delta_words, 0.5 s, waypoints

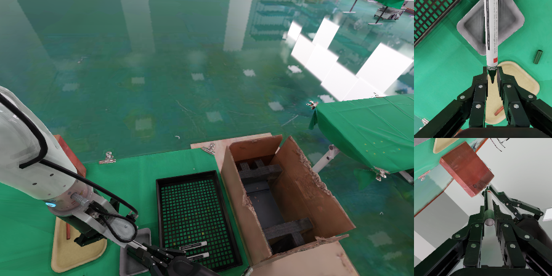R -128 574 93, -91 10 41, -36 -67 -64, 13. L -223 574 138, -1 100 0, -44 0 -90, 13. Camera 778, 6 75 65, 100 -7 0

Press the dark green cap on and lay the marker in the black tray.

R up 2 away 4 tipaway 0 close 13 L left 30 down 2 away 13 open 17
